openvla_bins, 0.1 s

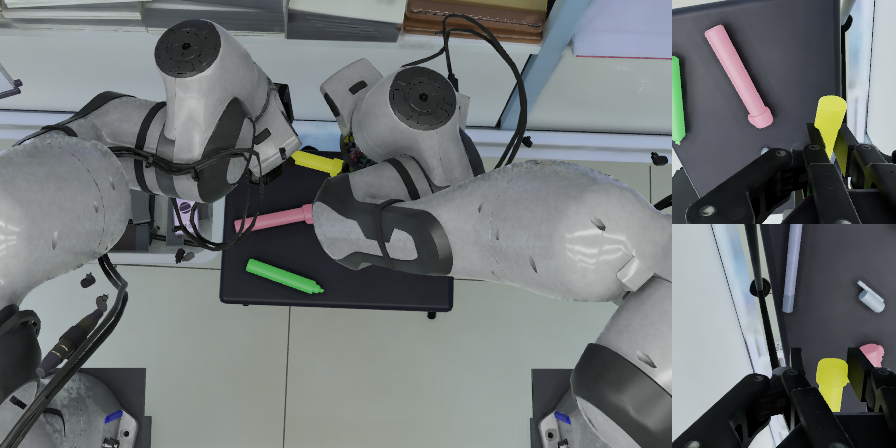R 16 -80 1366, -21 14 97, -19 97 -18, 38. L -65 -93 1350, 24 23 94, 20 -96 19, 17. Camera 1145, -1 -19 -98

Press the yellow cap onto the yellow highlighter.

133 132 128 126 136 138 110 123 129 134 126 137 132 1
